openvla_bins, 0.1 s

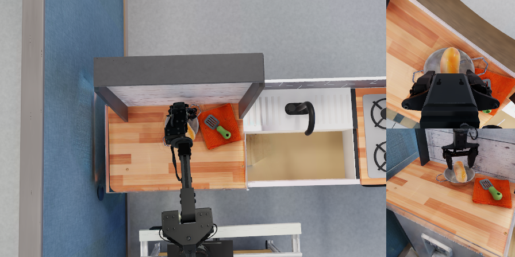R -32 -17 1101, 0 9 100, 80 -59 6, 50. Camera 1156, 0 -10 -100

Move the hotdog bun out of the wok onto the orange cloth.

128 128 133 128 128 128 255
